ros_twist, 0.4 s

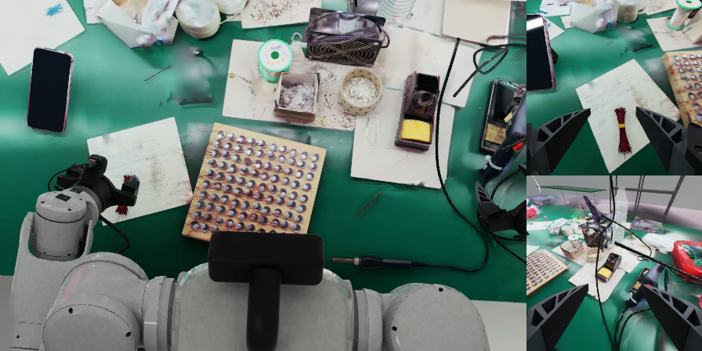R 267 -404 215, 76 33 -56, 42 -91 2, 80. L 275 307 73, 54 -12 -83, -22 -97 -1, 80. Camera -21 -2 1394, 23 1 -97, 5 -100 0

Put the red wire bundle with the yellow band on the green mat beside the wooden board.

right_twist: {linear: {x: 0.000, y: 0.000, z: 0.000}, angular: {x: 0.00, y: 0.00, z: 0.00}}
right_gripper: {position: 0.080}
left_twist: {linear: {x: -0.047, y: -0.023, z: -0.028}, angular: {x: 0.04, y: 0.12, z: 0.02}}
left_gripper: {position: 0.080}
